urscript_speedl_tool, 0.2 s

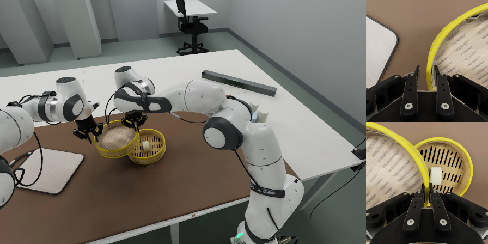R -240 735 741, 1 100 0, 94 -1 34, 10. L -442 738 668, 1 100 0, 94 -1 35, 28. Camera 897, 0 68 74, 100 0 0

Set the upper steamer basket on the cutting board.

speedl(in_tool([0.001, -0.002, -0.001, 0.00, 0.00, 0.00]), a=5) # right
rq_move(255) # right
speedl(in_tool([0.001, 0.002, 0.001, 0.00, 0.00, 0.00]), a=5) # left
rq_move(255) # left
